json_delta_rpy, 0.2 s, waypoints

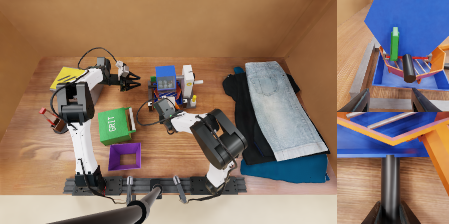R 348 -57 21, 59 2 -80, 8 -100 3, 16. L 496 106 107, 11 -96 -24, -99 -13 3, 41. Camera -48 -50 805, 46 0 -89, 0 -100 0

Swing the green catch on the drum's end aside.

{"right": {"position": {"x": 7.6, "y": 5.7, "z": -3.0}, "rotation": {"roll": 1.5, "pitch": 1.5, "yaw": 1.4}, "grip": 0.00}, "left": {"position": {"x": -3.7, "y": -6.7, "z": 20.3}, "rotation": {"roll": -1.5, "pitch": -1.1, "yaw": -1.0}, "grip": 0.44}}
